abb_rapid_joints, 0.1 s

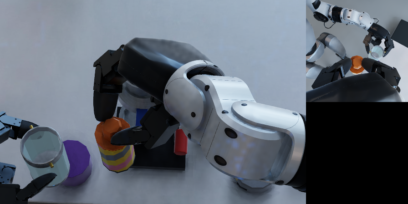R joints -90 -41 57 -16 47 69 3, 275 42 285, -32 52 -80, 85 53 0, 19, tips -13 63 126, -14 91 123, -50 35 57. L joints -3 9 13 -9 14 24 -20, 307 145 127, 33 -91 -26, 94 34 0, 52, tips 9 49 127, 11 110 135, 44 38 56. Camera 4 -1 863, 46 1 -89, 2 -100 0
T_ROB_R: MoveAbsJ [-90.2,-40.8,57.0,-16.4,46.8,69.3,2.9], vmax, fine, tool0;
T_ROB_R: g_MoveTo 18.6;
T_ROB_R: Set_thumb [-13.5,63.1,125.6];
T_ROB_R: Set_index [-13.7,90.6,123.1];
T_ROB_R: Set_middle [-50.3,35.5,56.8];
T_ROB_L: MoveAbsJ [-3.0,9.1,13.0,-9.2,13.6,23.8,-20.5], vmax, fine, tool0;
T_ROB_L: g_MoveTo 51.8;
T_ROB_L: Set_thumb [9.5,49.1,127.2];
T_ROB_L: Set_index [10.9,110.5,134.5];
T_ROB_L: Set_middle [43.9,37.8,56.1];

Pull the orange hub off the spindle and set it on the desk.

T_ROB_R: MoveAbsJ [-90.5,-40.8,56.9,-16.1,46.4,68.8,2.9], vmax, fine, tool0;
T_ROB_R: g_MoveTo 0.0;
T_ROB_R: Set_index [-13.8,90.8,123.1];
T_ROB_L: MoveAbsJ [-8.8,12.4,20.4,9.0,11.3,15.5,-16.5], vmax, fine, tool0;
T_ROB_L: g_MoveTo 8.2;
T_ROB_L: Set_thumb [9.4,49.4,127.0];
T_ROB_L: Set_index [11.0,110.8,134.5];
